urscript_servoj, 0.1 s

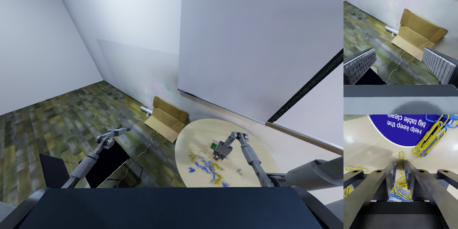R joints -87 94 110 -78 19 87 28, 397 -397 19, -9 9 -99, -61 -80 -2, 17. L joints 74 103 -93 -80 8 42 -19, 615 426 184, 76 -3 -65, -1 -100 3, 81. Torso joints 307. Base. Camera 59 -2 904, 71 0 -70, -1 -100 -1
servoj([-1.5266, 1.6454, 1.9237, -1.3565, 0.3239, 1.5206, 0.4865]) # right
rq_move(202) # right
servoj([1.2949, 1.8028, -1.6313, -1.3886, 0.1442, 0.7339, -0.3376]) # left
rq_move(0) # left
set_torso([0.307])
set_base([0.000, 0.000, 0.0000])

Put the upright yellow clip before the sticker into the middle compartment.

servoj([-1.5264, 1.6353, 1.9087, -1.3479, 0.3379, 1.5093, 0.4947]) # right
rq_move(203) # right
set_base([0.000, 0.000, -0.0003])
